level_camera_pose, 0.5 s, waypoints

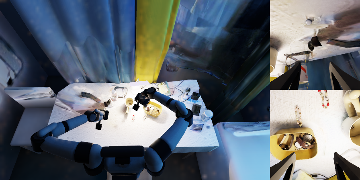R 64 1087 589, 1 100 3, -84 -1 54, 59. L -244 1097 511, -9 85 52, -98 -17 11, 44. Camera 1267, 1 83 55, 100 -1 0
R516772397501600503416499554059 L439774378491585552402483511044

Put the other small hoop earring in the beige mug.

R519770395500600501418500557060 L439774378491585552402482511045
